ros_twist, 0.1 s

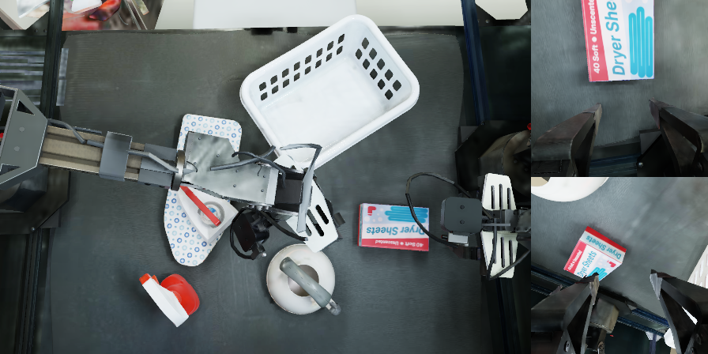R 72 105 105, 4 46 -89, -86 -43 -26, 50. L 107 321 70, -3 -31 -95, -99 10 0, 49. Camera 146 5 773, -19 0 -98, 1 100 -1

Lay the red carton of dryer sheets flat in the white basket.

right_twist: {linear: {x: 0.011, y: 0.061, z: -0.033}, angular: {x: -0.13, y: 0.37, z: -0.56}}
right_gripper: {position: 0.050}
left_twist: {linear: {x: 0.000, y: 0.000, z: 0.000}, angular: {x: 0.00, y: 0.00, z: 0.00}}
left_gripper: {position: 0.050}
